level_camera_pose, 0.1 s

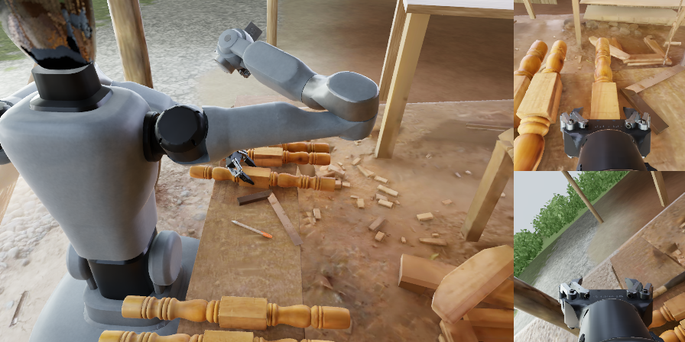R -82 420 1177, -11 45 89, 77 60 -21, 87. L -8 752 994, 71 69 -12, -16 -1 -99, 83. Camera 781, 0 59 81, 100 0 0
R480605544489545589577560479087 L498688499571569488484499401083

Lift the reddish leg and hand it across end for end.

L499689499571569488484499401082
